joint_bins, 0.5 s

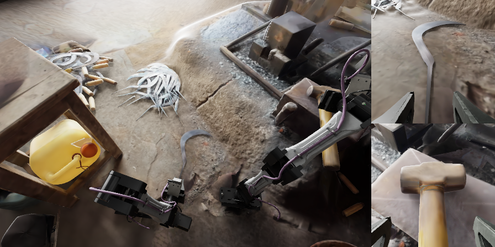R joints -54 94 127 -74 -31 -27, 241 -556 439, 74 -37 -56, -41 -91 5, 76. L joints -102 91 26 -34 -71 -102, 85 42 76, 89 -32 -32, -32 -95 3, 35. Camera -141 17 939, 54 -3 -84, -7 -100 -1

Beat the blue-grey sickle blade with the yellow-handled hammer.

126 127 129 127 126 128 218 126 117 136 103 129 121 101
